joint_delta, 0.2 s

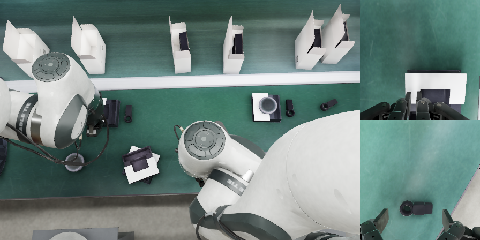R joints 37 6 12 -163 -6 169 119, 227 -33 32, 0 -1 -100, -90 -43 1, 85. L joints -4 11 -6 -158 5 169 -102, 377 238 25, 0 0 -100, 100 -5 0, 12. Camera 120 11 852, 29 -1 -96, -3 -100 0

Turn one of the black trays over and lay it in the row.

R515545474514451529529499 L500502501500501502501534
